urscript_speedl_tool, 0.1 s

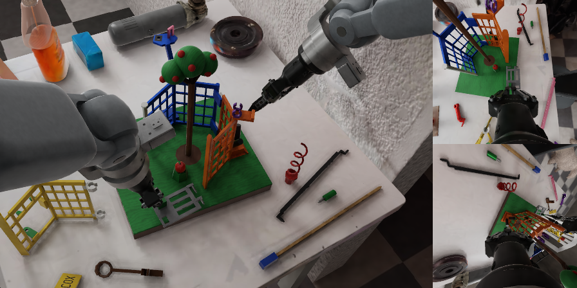R 129 730 604, -54 84 -7, -55 -42 -72, 0. L -53 761 399, 22 96 16, 53 2 -85, 9. Camera 845, 6 81 58, 100 -8 0

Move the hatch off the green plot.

speedl(in_tool([0.000, 0.000, 0.000, 0.00, 0.00, 0.00]), a=5) # right
rq_move(255) # right
speedl(in_tool([0.014, 0.108, 0.038, 0.26, -0.01, -0.72]), a=5) # left
rq_move(255) # left
